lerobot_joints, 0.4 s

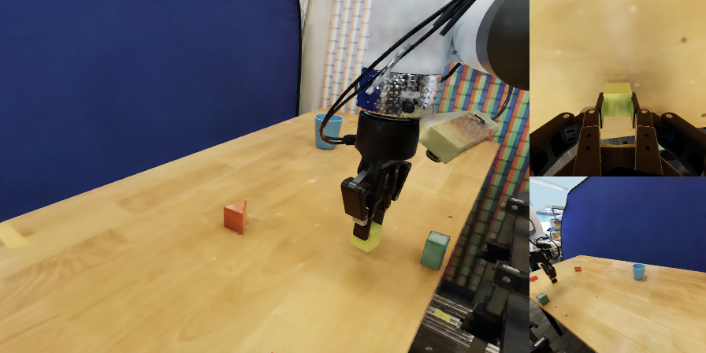R joints 5 11 17 -154 -11 165 40, 376 170 55, 1 1 -100, -15 -99 -1, 31. Camera 243 590 323, 55 -72 -43, -78 -62 3
{"j1.pos": 4.7, "j2.pos": 10.6, "j3.pos": 17.3, "j4.pos": -153.8, "j5.pos": -10.7, "j6.pos": 165.2, "j7.pos": 40.4, "grip.pos": 35}

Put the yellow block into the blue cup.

{"j1.pos": -3.1, "j2.pos": 4.2, "j3.pos": 17.8, "j4.pos": -151.7, "j5.pos": -2.5, "j6.pos": 156.6, "j7.pos": 24.5, "grip.pos": 0}
